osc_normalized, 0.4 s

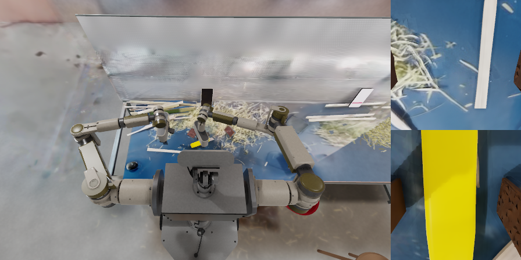R 416 -2 14, -1 0 -100, -92 -38 1, 62. L 402 211 125, 1 -1 -100, -100 8 -1, 83. Camera -154 29 1248, 47 0 -88, 1 -100 0

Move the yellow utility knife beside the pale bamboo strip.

[0.000, 0.000, 0.000, 0.000, 0.000, 0.011, 0.62, 0.000, 0.000, 0.000, 0.000, 0.000, 0.000, -0.99]
